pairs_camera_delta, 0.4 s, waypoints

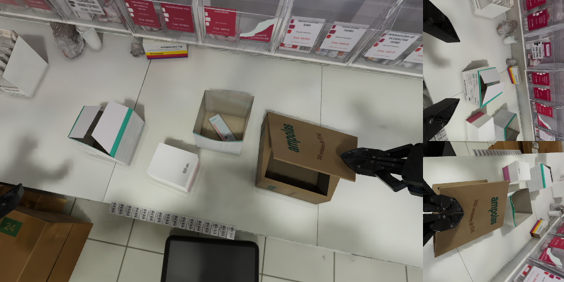R 305 40 533, -53 -9 84, 54 -80 26, 0. L -435 67 517, 36 -49 79, 89 42 -14, 103. Camera 704, -1 -34 -94

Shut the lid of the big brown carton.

R: position x=-7 y=+59 z=+60 rotation rx=-1.7 ry=+0.4 rz=-0.1
